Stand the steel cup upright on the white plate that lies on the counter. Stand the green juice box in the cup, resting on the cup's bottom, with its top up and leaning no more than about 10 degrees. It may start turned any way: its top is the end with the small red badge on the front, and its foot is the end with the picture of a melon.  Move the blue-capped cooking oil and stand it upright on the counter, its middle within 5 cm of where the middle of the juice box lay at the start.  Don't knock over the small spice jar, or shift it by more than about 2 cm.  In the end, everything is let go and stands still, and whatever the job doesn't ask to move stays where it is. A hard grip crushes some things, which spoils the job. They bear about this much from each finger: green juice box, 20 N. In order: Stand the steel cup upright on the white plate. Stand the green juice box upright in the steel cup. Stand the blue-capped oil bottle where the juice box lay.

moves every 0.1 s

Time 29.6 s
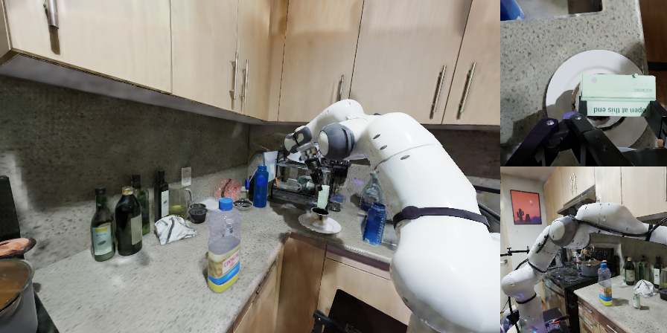C510 R603564472539589477444503417058e577496369

R498507505497496501500
R497507504497497502500
R497508504497497502500
R497508503496497502500
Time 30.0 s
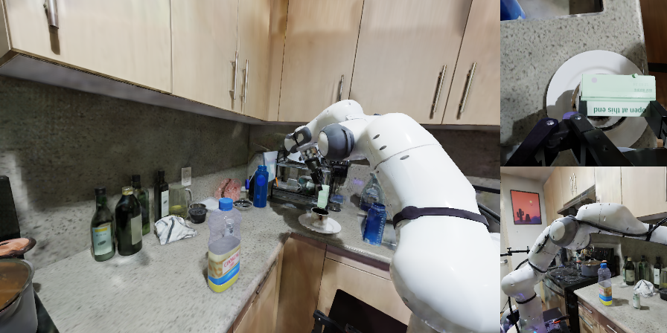C510 R603564472539589477445502417058e577497369

R497508504497497502500
R498507504498498502500
R498504504
R497501502
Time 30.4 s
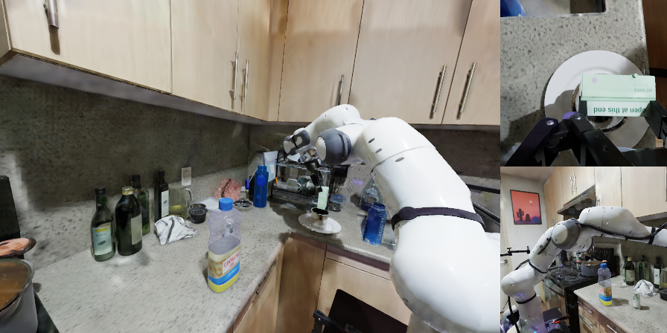C510 R604566473540588475447500415058e577500371

R496499500
R496499499
R497499499
R498500498
